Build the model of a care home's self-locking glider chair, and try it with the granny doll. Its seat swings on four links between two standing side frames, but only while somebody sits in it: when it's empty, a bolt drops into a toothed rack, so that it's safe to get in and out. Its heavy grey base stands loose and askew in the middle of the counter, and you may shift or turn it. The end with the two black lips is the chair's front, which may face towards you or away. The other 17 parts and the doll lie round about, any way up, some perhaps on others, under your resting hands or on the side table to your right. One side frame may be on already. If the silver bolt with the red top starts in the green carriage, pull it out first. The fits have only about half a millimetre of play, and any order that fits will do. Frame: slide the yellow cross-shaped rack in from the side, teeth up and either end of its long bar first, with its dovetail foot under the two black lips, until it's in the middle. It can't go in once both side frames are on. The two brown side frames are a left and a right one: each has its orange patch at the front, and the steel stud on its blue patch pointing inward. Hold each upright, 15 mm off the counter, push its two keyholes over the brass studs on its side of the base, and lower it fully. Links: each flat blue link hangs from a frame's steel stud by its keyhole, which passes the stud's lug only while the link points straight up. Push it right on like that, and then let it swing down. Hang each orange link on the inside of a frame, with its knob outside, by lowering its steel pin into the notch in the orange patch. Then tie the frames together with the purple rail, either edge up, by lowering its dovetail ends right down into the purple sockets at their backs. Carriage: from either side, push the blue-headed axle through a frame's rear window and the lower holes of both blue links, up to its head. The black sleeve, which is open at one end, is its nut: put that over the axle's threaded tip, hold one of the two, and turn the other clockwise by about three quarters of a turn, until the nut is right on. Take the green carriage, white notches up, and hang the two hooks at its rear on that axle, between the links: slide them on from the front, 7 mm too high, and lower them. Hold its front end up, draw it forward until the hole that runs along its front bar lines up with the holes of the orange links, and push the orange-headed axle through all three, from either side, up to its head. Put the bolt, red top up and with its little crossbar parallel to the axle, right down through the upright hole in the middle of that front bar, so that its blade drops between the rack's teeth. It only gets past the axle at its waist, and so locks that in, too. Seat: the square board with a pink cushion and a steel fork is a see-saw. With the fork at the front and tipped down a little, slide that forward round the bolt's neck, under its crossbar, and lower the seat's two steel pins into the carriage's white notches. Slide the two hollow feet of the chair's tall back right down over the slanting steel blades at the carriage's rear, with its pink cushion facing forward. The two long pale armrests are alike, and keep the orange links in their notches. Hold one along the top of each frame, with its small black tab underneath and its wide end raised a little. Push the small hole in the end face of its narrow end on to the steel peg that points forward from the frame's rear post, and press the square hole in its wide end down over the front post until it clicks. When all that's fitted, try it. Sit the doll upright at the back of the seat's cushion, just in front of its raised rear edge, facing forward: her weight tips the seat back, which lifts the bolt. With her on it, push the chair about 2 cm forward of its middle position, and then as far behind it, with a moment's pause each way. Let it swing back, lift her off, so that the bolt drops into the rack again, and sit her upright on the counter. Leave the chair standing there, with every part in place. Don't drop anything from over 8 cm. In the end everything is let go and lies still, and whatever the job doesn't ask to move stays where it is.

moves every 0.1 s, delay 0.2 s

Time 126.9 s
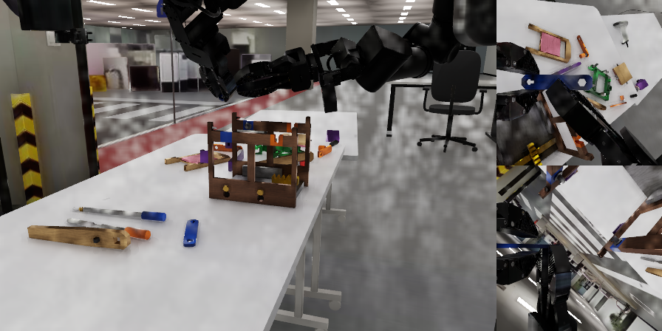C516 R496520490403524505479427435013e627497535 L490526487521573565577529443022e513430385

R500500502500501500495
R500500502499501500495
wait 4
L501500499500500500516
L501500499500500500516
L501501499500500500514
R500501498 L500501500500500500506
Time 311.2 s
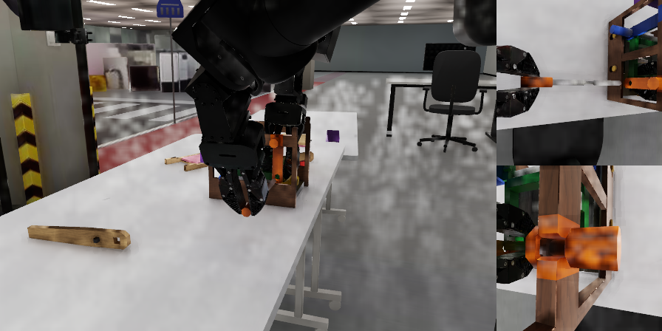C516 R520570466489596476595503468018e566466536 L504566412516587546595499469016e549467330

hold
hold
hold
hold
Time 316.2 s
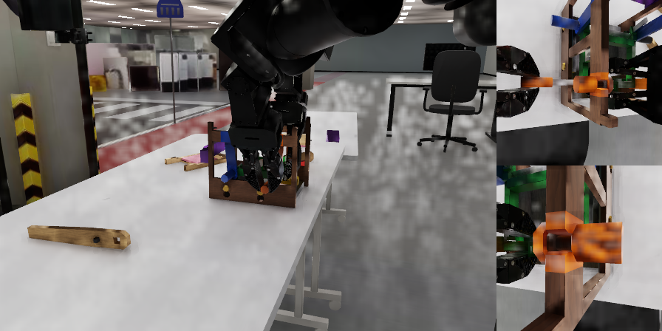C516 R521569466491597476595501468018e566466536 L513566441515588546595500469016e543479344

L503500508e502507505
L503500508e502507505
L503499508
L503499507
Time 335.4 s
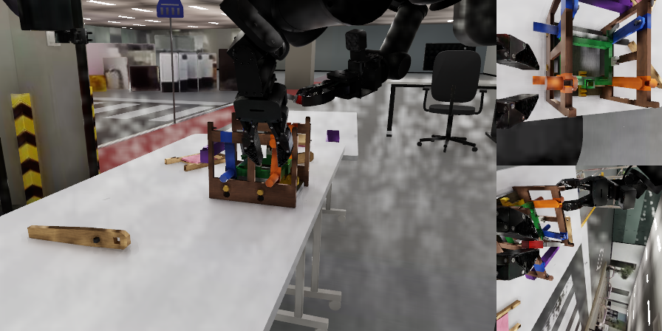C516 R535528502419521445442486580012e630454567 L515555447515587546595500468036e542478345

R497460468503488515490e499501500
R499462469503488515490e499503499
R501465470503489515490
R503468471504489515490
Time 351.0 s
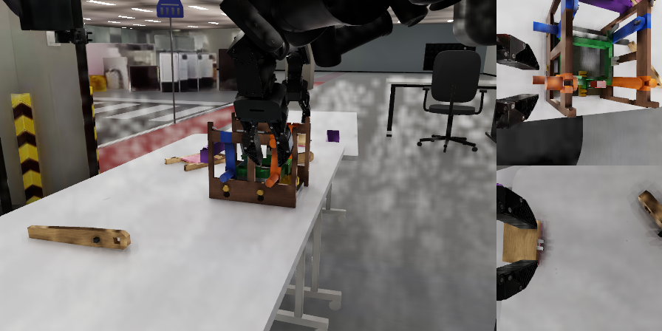C516 R540564587505592538401499515046e615470561 L515554447515587546595500468036e542478345

R499504505500504500500
R499504505500504500500
R499503503500503500500
hold
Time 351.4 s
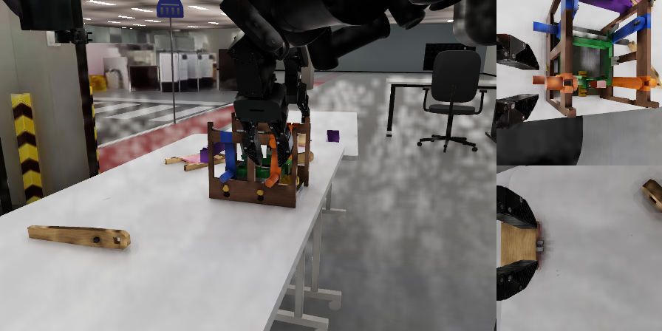C516 R541566589507592538402499520046e614471560 L515554447515587546595500468036e542478345

hold
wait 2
R499512505
R500526511499501500500
R503526510
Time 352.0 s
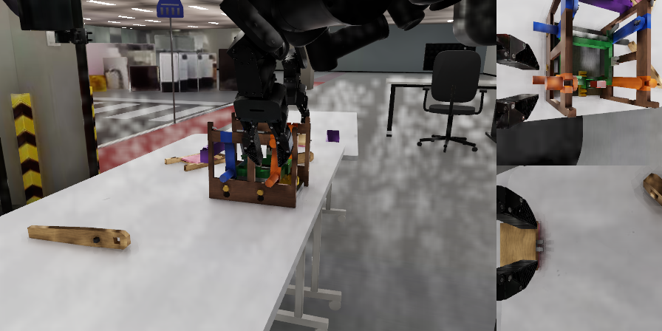C516 R540568590508592538403499522046e612472559 L515554447515587546595500468036e542478345

R504519508
R502515506
R502514505
R501508502499500500460
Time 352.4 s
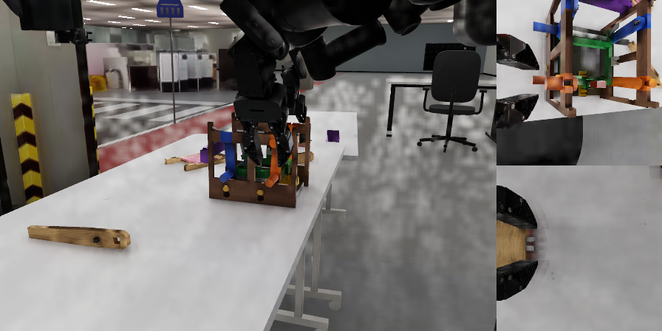C516 R541576594508593537403499523046e610476556 L515554447515587546595500468036e542478345

R501503500499500500460
R499500500500499500464
R499500500500499500480
R500500500500499500480
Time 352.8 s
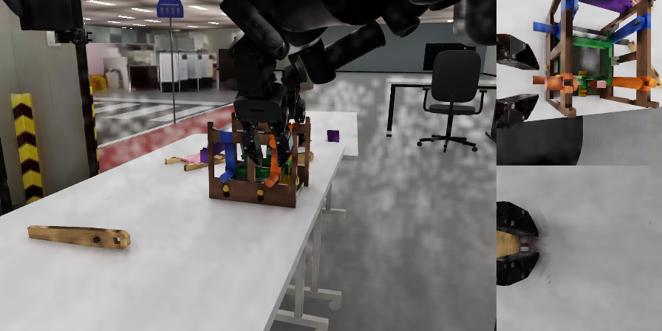C516 R541579595509593536403500523022e609477556 L515554447515587546595500468036e542478345

R500500500500500500480
R500494500
R500487500
R500474501
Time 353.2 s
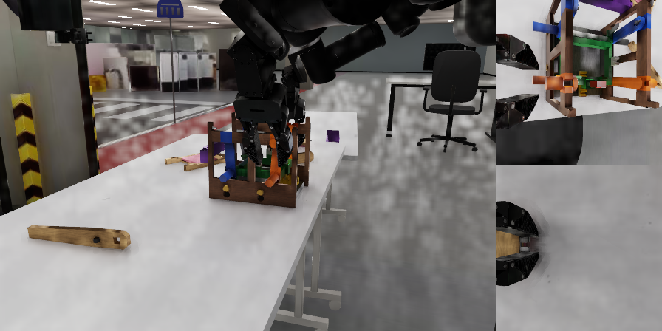C516 R541579595508593536403500523022e609476556 L515554447515587546595500468036e542478345

R499464501
R498476500
R497492499
hold
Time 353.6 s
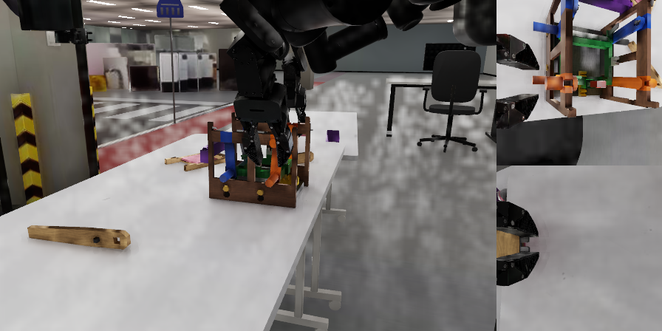C516 R542569595509593536403500523022e612472559 L515554447515587546595500468036e542478345

hold
hold
R499493489497499505490 L486498495503497496493
R497486478493499509490 L473497490505495492493
R498482477492498509490 L462499483505493492495
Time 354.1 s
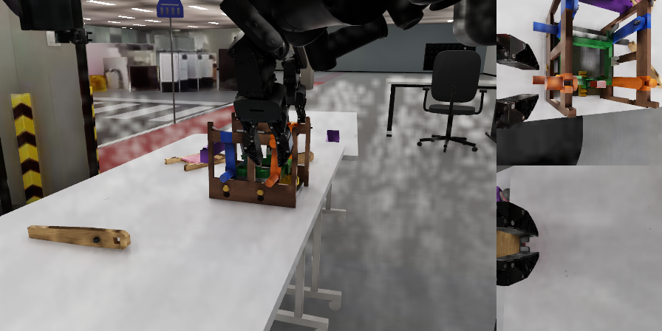C516 R541568594507593535403499523022e613471560 L515554447517586547595499468035e542478345

R496481474492498510490 L467497487506493491500
R497479472492498511490 L470494490507493489500
R498484477493498509490 L477494493506494491500
R498483478493498508490 L480491498506495492500
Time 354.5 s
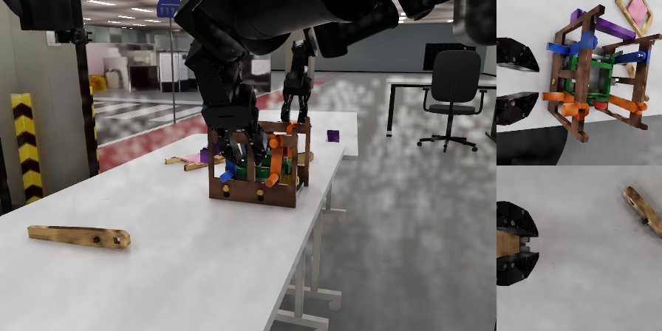C516 R539560584493597524403487522022e622464564 L503552442524579556596488476030e541477345

R497481474492498510490 L484486502508495490500
R497483479494498509490 L485488502507495492500
R499482475492498509490 L488485505507495490500
R497477467489498512490 L492477511510495486500
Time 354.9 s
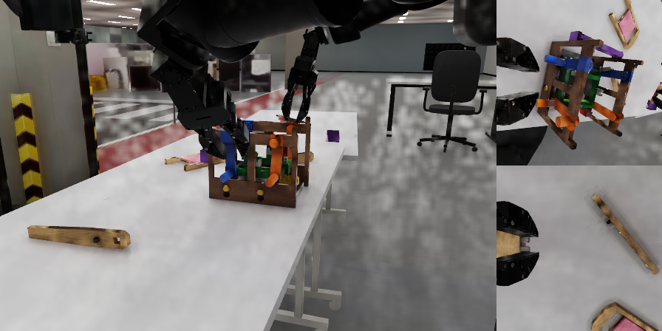C516 R538553573479597512405476522022e629454567 L496548442530569566595477480030e540478348

R496473465489497514490 L493471516511495486500
R498474464489497514490 L496470519511495486500
R499475464489497513490 L501467524511496486500
R500477463489497512490 L503466525511496486500
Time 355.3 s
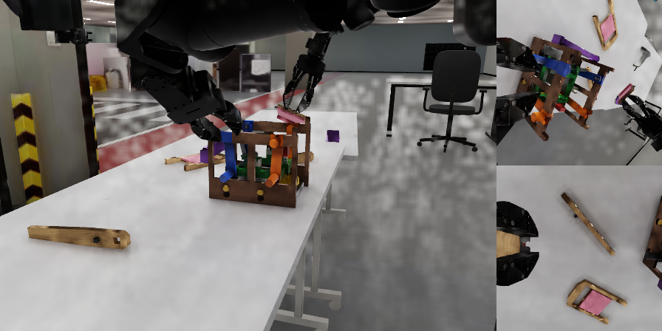C516 R535543560460591496411462525022e633439568 L494538447538552577590461482030e538479352

R500477463489497512490 L506463528512497487500
R499477463489497513490e499474497 L508463529512497487500
R498476464489497513490e498480497 L511463530512497486500
R500477463488497512490 L512463530513497486500
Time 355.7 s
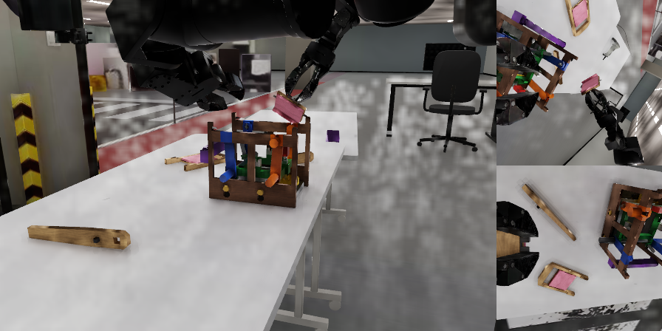C516 R534532544443579480419449529022e635426568 L496522458542529586582447478030e537482357

R499476463488498513490 L512462530513498487500
R499476464488498513490 L513463529513498487500
R499477465489497512490 L508478517507499492500e507512512
R498479469490498511490 L503495504e504507506
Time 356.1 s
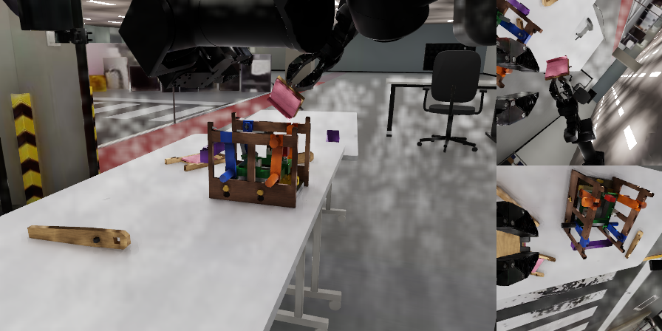C516 R532522529429562465429439536022e635421567 L501506471542504591571436470030e538485362

R498484476492499509490 L499498500
R498484475492498509490
R498481471491498510490
R499484476492498508490
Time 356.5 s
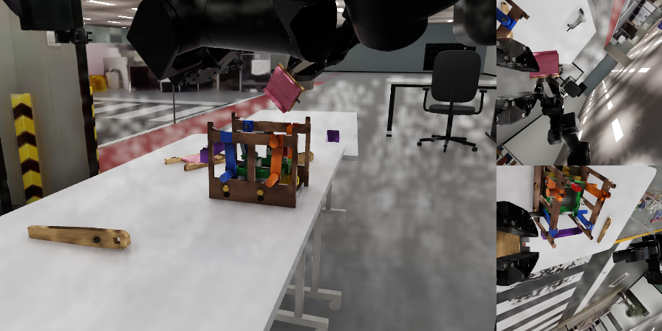C516 R531513518422545456438434542022e635424568 L502503474541498591568434468030e539488365

R499484475492498509490
R497481472491499511490
R499485476492499508490
R500483475491498508490
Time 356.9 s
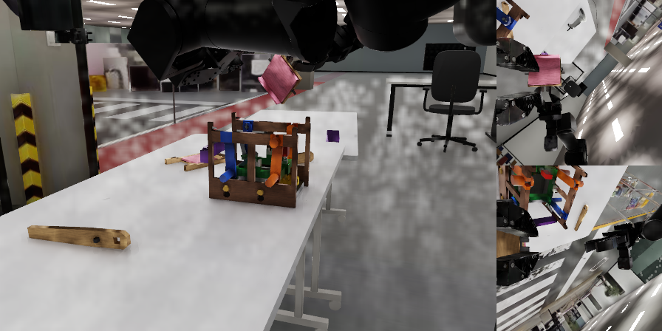C516 R530506507418528450447431549022e636430568 L502503474541498591568434468030e539488365

R498480472490498510490
R499484476492498509490
R499484477492499509490
R498484477492499509490
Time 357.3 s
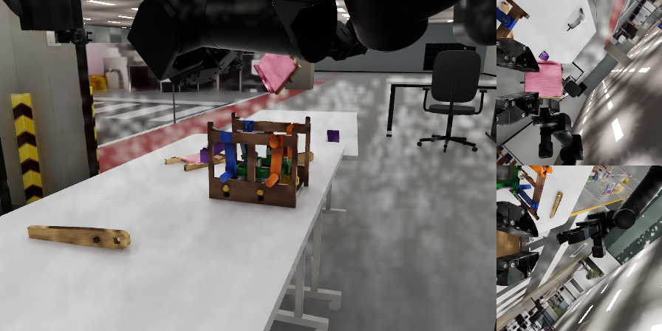C516 R529498496417510445455430556022e635439568 L502503474541498591568434468030e539488365

R499485477492498508490
R499491488495499504490
R499493491496500504490
R499491489496500505490
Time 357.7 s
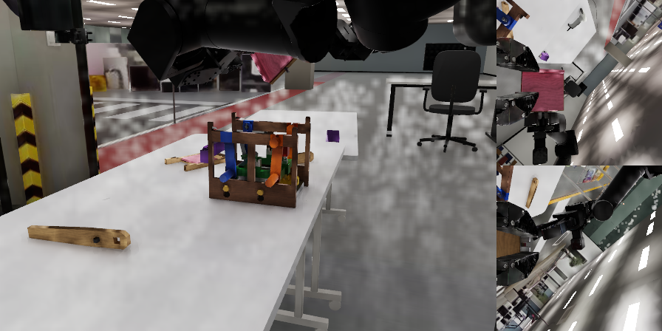C516 R528492488418495443462431562022e635448567 L502503474541498591568434468030e539488365

R500491488496499504490
R500494491497499503490
R500495493497499503490
R500495494497500503490
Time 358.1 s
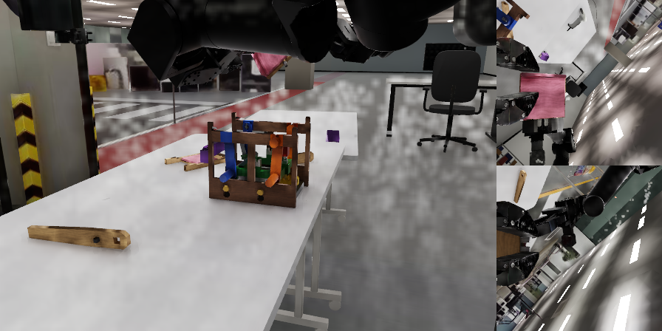C516 R528489484419488443465432565022e635454566 L502503474541498591568434468030e539488365

R499495494497500503490
R499495494498500502490
R500495494498500502490
R500496496e503508497
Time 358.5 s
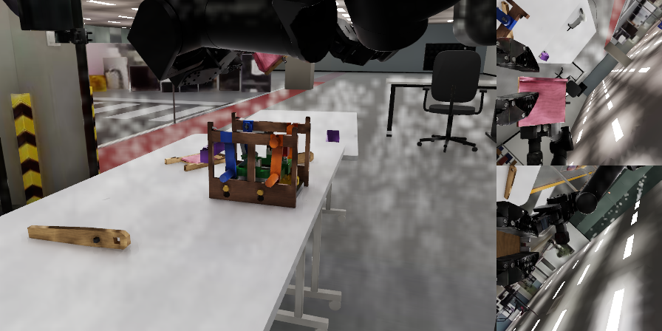C516 R528487481419483444467434567022e634457565 L502503474541498591568434468030e539488365

R500498498e503505497
hold
hold
hold
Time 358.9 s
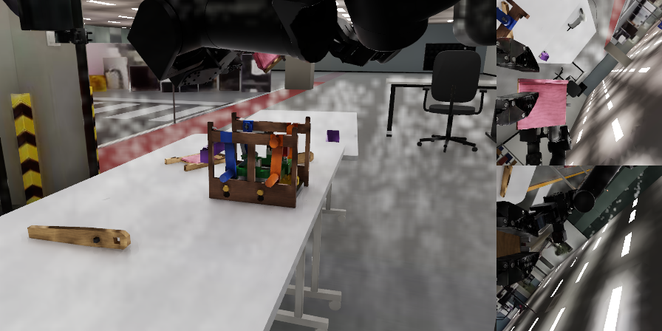C516 R527486480420481444468434568022e635460564 L502503474541498591568434468030e539488365

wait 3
L503499509500500501500
L506499516500499502500
L508498516
L505499510500500501500
L503499508
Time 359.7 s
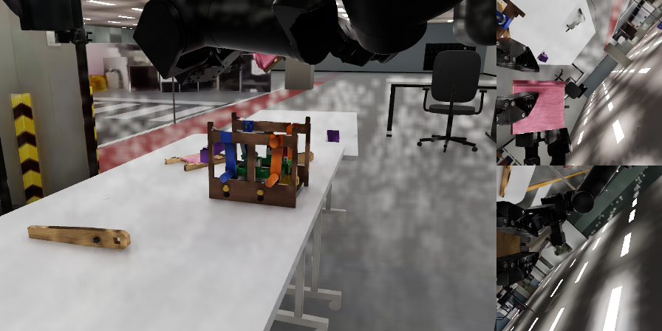C516 R527486480420481444468434568022e635460564 L504503478541499591569435469030e540489367

L503500508
L504500508
L503500506
L502500505
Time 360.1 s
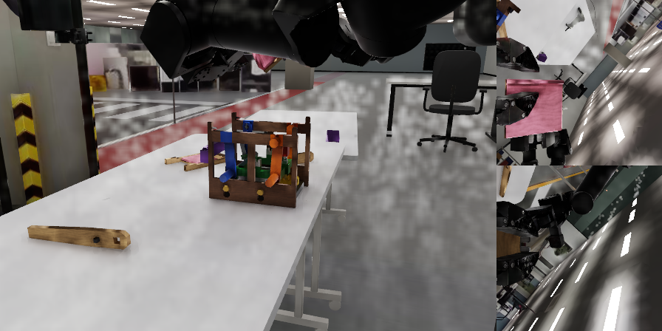C516 R527486480420481444468434568022e635460564 L505502481541499591569435469030e540490368

L503500506
L503500507
L503500506
L502501503499500501471
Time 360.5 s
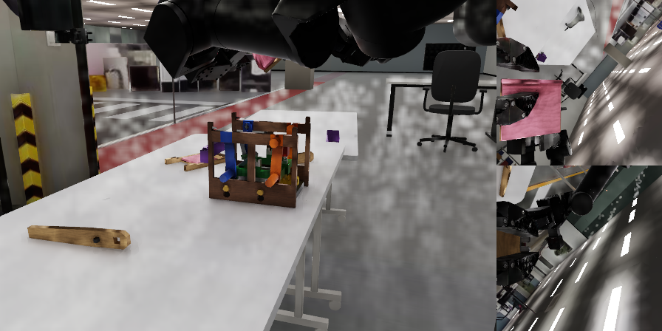C516 R527486480420480444468434568022e635460564 L506502484541499591570435469030e540490370

L501501501499500501471
L500500500500500500481
L500500500500500500494
L500500500500500500494
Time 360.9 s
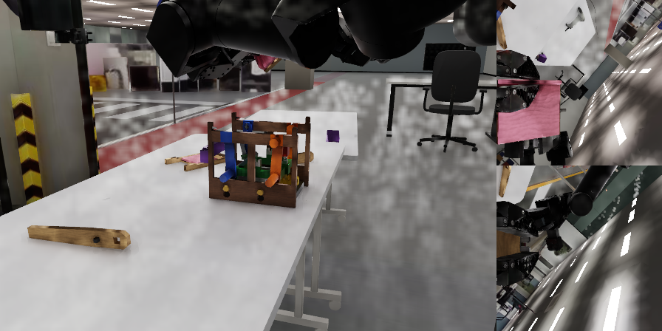C516 R528486480420480444468434568022e635460564 L507502485540500591570436469007e540490370

L500500500500500500494
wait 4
R500500500500500500517
R500500500500500500517
R500500500500500500514
R500500500500500500506
hold
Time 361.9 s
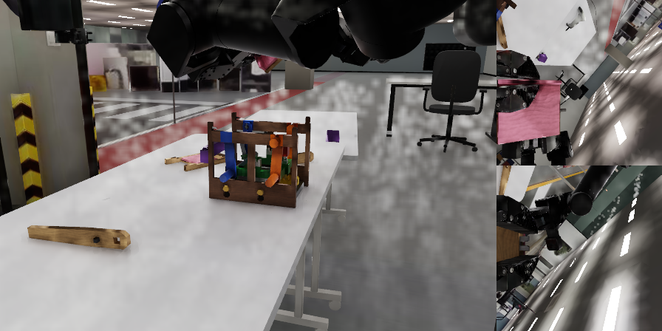C516 R527486480420480444468434568034e635460564 L507502485541500591570436469007e540490370

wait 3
R511503507
R521505514
R525515518502500498500
R524521520503500497500
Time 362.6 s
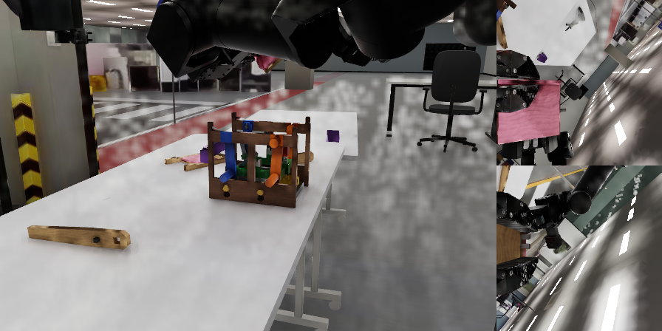C516 R530486482420479444469434569037e635457565 L507502485541500591570436469007e540490370

R519519516503500497500
R509525512505501495500 L499503499498501504494
R503532511508502493500 L498506499495502508494
R501537513509503493500 L499507500494502510494
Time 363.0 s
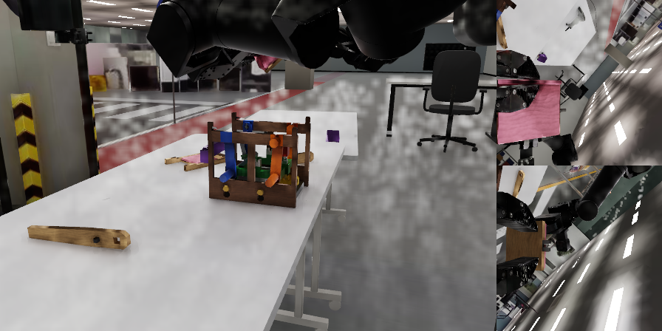C516 R538492489419484444468432566037e637450566 L507503485541501591571436469007e540490370

R501524508506502495500 L501504501497501507494
R501525508506501495500 L501505500497501507494
R501531510508502494500 L499507500495501509494
R500537513509503493500 L499507500494502511494
